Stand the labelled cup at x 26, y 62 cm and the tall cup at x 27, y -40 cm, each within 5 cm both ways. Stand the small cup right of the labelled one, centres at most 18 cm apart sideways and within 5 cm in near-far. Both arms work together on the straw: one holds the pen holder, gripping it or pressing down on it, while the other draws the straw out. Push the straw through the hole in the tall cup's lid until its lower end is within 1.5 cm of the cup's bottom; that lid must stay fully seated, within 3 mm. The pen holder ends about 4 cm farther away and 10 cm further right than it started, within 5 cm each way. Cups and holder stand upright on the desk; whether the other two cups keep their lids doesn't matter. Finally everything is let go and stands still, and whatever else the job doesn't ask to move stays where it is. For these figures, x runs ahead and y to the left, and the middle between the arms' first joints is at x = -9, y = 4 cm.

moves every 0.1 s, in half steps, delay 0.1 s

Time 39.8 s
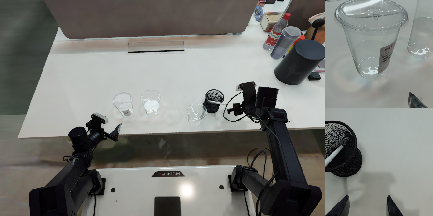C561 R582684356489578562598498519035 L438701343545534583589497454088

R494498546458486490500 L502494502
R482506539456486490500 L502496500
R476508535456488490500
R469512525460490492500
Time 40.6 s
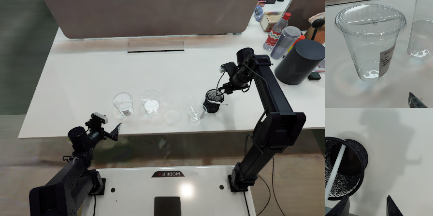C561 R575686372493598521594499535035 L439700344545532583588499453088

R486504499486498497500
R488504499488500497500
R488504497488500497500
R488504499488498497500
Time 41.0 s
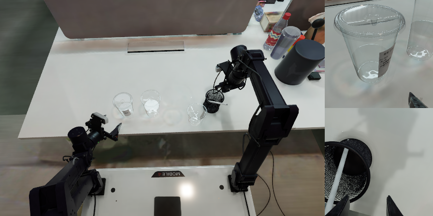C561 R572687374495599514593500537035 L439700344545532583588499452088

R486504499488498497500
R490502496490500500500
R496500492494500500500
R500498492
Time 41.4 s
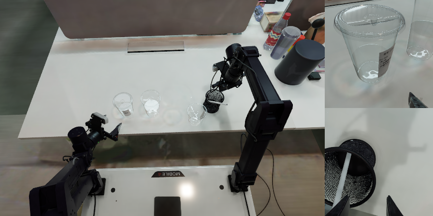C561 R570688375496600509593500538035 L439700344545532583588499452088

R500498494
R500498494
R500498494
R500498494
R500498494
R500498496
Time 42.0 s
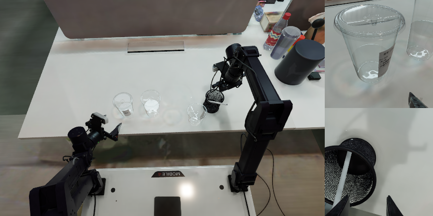C561 R570688374496600508593501538035 L439700343545532583588499452088

hold
hold
hold
R500520506 L509508520502500498500
R501542516 L518516539
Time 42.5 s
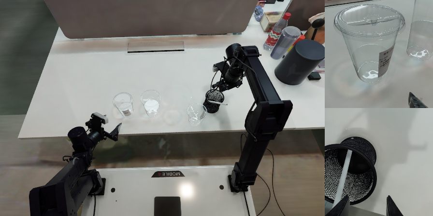C561 R570688374496600508593501538035 L439701344546532583588498452088

R501556518 L523516557508498498500
R499558514 L525508569512496499500
R500538510 L515498555512496499500
R500534510 L517494555510496496500
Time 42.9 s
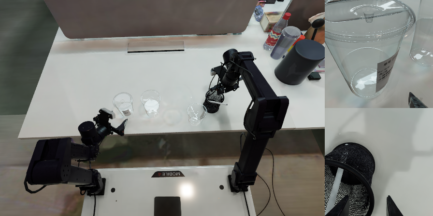C561 R570697376496600507593501538035 L444706353547531583587498451088

R500540508 L525504559506496496500
R500530504 L525504557
R500512504 L520500549
R500500504502500500465 L509498528500496500464
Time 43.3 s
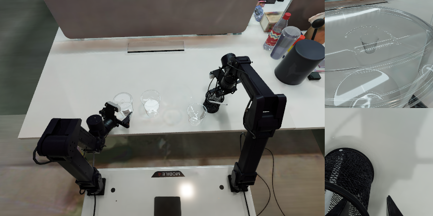C561 R570703377496600507593501538035 L449707363547527584587499451088

R500500502500500500465 L502500510498498500464
R502500502500500500480 L498504502498498500478
L498504502498498500479
L496502502498496500479
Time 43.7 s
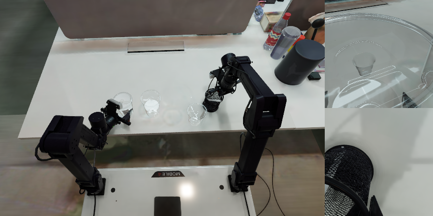C561 R570703377496600507593501538005 L450707366547527584587499451075

L496504502
R500478500 L498490500
R500456500 L498474500
R500466498 L498468502
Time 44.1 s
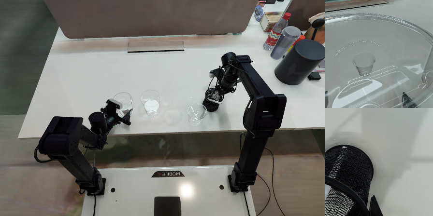C561 R570701377496600507593501538005 L450706365546528584588499452075

R500488496 L500468504
R500498496 L500474504
L500474506
L500472506
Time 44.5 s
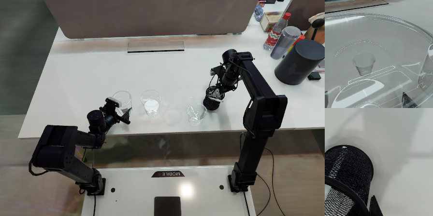C561 R570698377496600507593501538005 L450703365546530584588498452075

L500472506
L500472506
L500478506
L500484508
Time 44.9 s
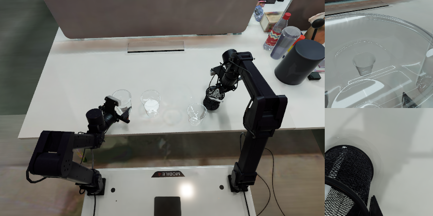C561 R570698377496600507593501538005 L450700365546530584588498452075

L500486508
L500486508
L500486506
L500486506
L500486506
L500486506
L500486506
L500486506
L500486506
L500488506
L500490504
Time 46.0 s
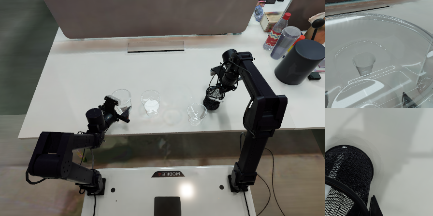C561 R570698377496600507593501538005 L450699365546529584588498453075

L500492504
L500494502
L500496502
L500496502
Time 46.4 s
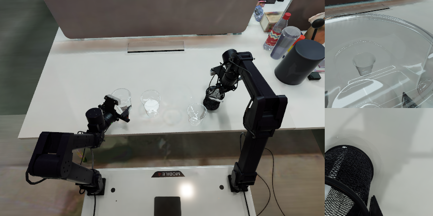C561 R570698377496600507593501538005 L450698366546529584588499453075

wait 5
R508500500500512500496 L468498499502492500490
R516500499500522500496 L438500497502482500490
R516500499500520500496 L444502495500484500490
R518502499500524500496 L444502493500484500490
R522504501500528498496 L434504493498480500490
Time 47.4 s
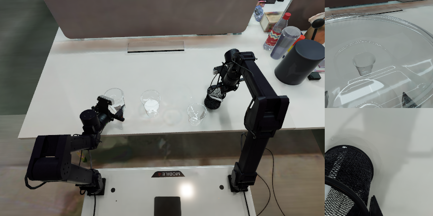C561 R572697377496600508596501528005 L440698366537527589592499462075

R522504501500528498496 L434506493498480500490
R524502501500528498496 L434508491498480500490
R524502501500530498496 L428508491498480500490
R524502501500528498496 L434504493498482500490
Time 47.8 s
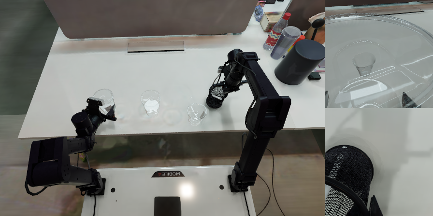C561 R575698377497600508599502511005 L427698365524527593597499475075

R522502501500528498496 L434504493500482500490
R522502501500530498496 L432508491498480498490
R522502501500528496496 L436506491498480498490
R522502501500530496496 L434506491498480500490
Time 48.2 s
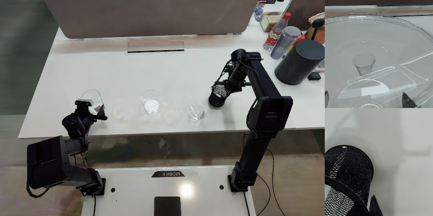C561 R579698377499600508600502494005 L413698364511527596599499489075

R522502499500532498496 L428506493498478500490
R520502501500528498496 L432506495498480500490
R522502501500528498496 L432504495500480500490
R522502501500530496496 L426504493500478500490
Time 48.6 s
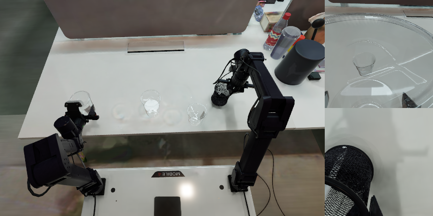C561 R583698377501600508597501476005 L400699362498528596600499503075

R520502501500530496496 L432502493500480500490
R520504501498530496496 L430502495500480500490
R520504501498532498496 L426504495500478500490
R520506501498528498496 L432504493500478500490
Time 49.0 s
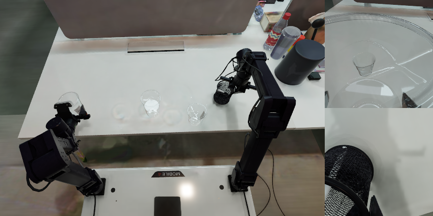C561 R585697377502600508591501459005 L387699361484528595599499516075

R518512499498528498496 L432502493500478500490
R518516499498528496496 L426502493500478500490
R518518501498526496496 L430502493500480500490
R514530501498518496496 L430504493500480500490
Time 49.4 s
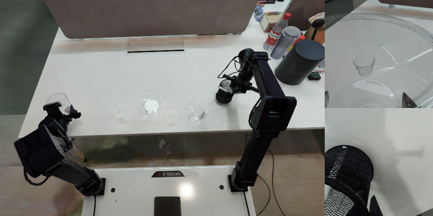C561 R588697377504600508583501444005 L373699360471528592595499530075

R510538500498510498496 L428506493500478498490
R508538502 L432506491500478498490
R506524504 L446512492500482500490
R504514502 L458518494498486500490
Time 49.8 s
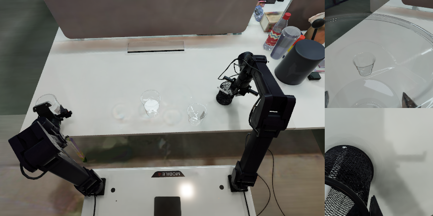C561 R589702377504600507580501439005 L361700359459528587590499543075

R504510500 L464518496498490500490
R504508500 L470512497500492500490
R504508502 L480508495500494500490
R504508500 L490510496
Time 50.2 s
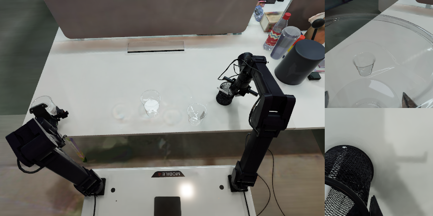C561 R589703377504600507580501439005 L355703359454529584588499548075

R504508500 L494514498
R504508500 L496518498
R504506500 L496518498
R504506502 L496516498
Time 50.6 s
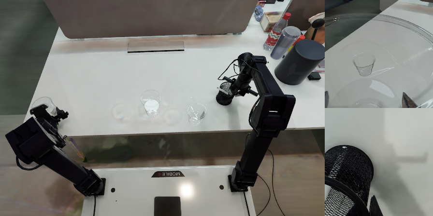C561 R589703377504600507580501439005 L354705359454529584587499549075

R504506500 L496514496
R504506500 L496508496
R504506500 L498504496
R504506500 L500506496
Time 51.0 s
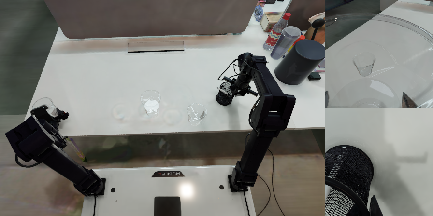C561 R589703377504600507579501439005 L353707359453528584587499549075

R504506500 L500506496
R504506500 L500504496
R504504500 L500504496
R504504500 L500506496
R504504500 L500506496
R504504500 L500506496
R504504500 L500506496
R504504500 L500504496
R504504500 L500504496
R504502502 L500506496
R504502500 L500506496
R502502500 L500504496
R502504500 L500504496500498500514
R502504500 L500506496500498500514
R504502500 L500506496500498500511
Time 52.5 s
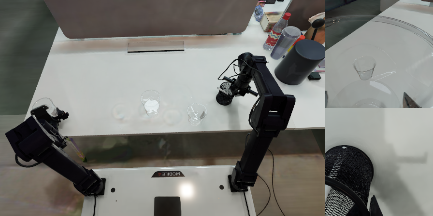C561 R589703377504600507579501439005 L353706359453526584587500549081

R504502500 L502516494496500496500
R502502500 L502520494494498494500
R502504500 L504520494494498494500
R502504500 L504520494494498494500
L517516471494500494500
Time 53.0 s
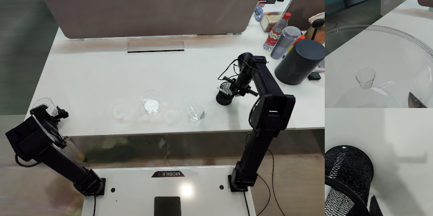C561 R589703377504600507579501439005 L353705359452525584587500549087

R504502500 L531510445494500496500
R504502500 L543502436494502496500
R502502500 L553496442496506498500
L554502450494506496500
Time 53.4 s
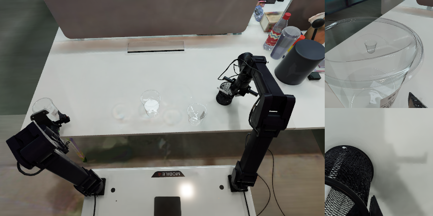C561 R589703377504600507579501439005 L358703350452525584587500549087

L562504467492512496500
R504502500 L571504479492516494500
R504502500 L575508485492518494500
L577510488492518494500
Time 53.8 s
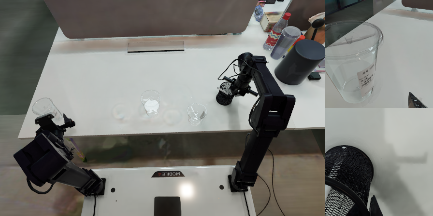C561 R589703377504600507579501439005 L370698345459524588591500542087

L581508490492518494500
L576508492490518494500
L574512491490518494500
L579516490488520493500
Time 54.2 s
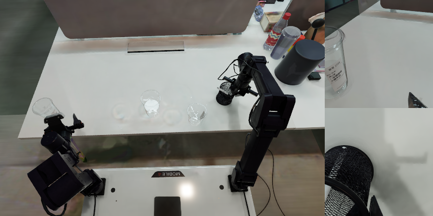C561 R589703377504600507579501439005 L384694345469523592595501531087

L577518490488520493500
L575520489488520493500
L579522490488520493500
L575520489488518493500
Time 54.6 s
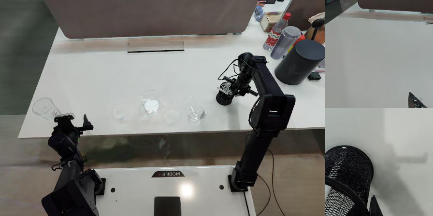C561 R589703377504600507579501439005 L398692344482524596598501518087

L571522489488516495500
L573524489488516495500
L569526489488516495500
L567526489486516495500
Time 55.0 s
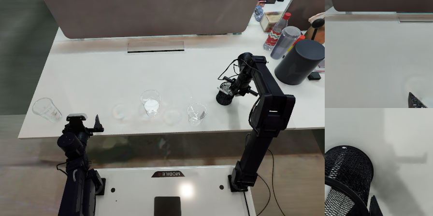C561 R589703377505600507579501439005 L413690343496523597600502504087

L571524489486518495500
L568522491488516497500
L566518491490516500500
L568516491490516500500
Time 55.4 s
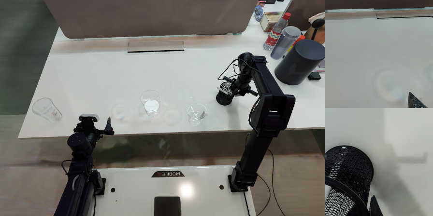C561 R589703377505600507579501439005 L428690342509525596599501490087

L564516493490516500500
L564516493492516502500
L566516493492516502500
L564512495494516502500
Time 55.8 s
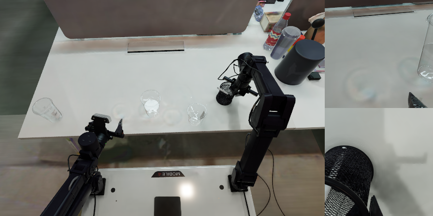C561 R589703377505600507579501439005 L442691341522528593597501476087

L564512497494516502500
L568512497496518502500
L564510497496516502500
L564510495498516502500
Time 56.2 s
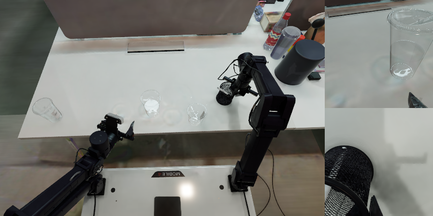C561 R589703377505600507579501439005 L456691340535529589593501463087

L568512495496518502500
L566512497496516502500
L566512497498516502500
L568516495498518502500
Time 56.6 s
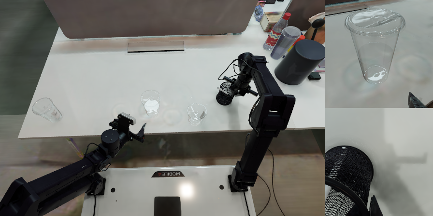C561 R589703377505600507579501439005 L470692340546530584587501452087

L566514495498518502500
L566516495496518504500
L570518495496520504500
L566520493496520504500
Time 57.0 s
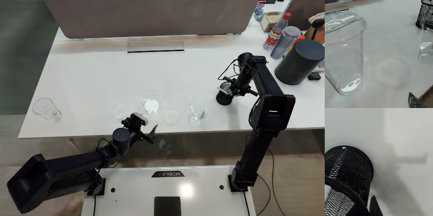C561 R589703377505600507579501439005 L484694339556530577581500441087

L568522493498520504500
L570526493498520504500
L566526493498520504500
L564524491498520504500
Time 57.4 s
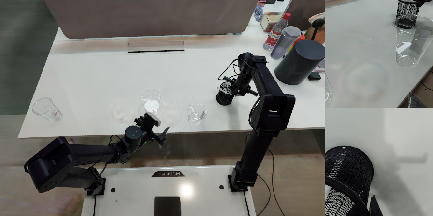C561 R589703377505600507579501439005 L498696339566530569573500431087

L560526491498518506500
L552526492498516506500
L540526494498512506500
L532524493498510506500
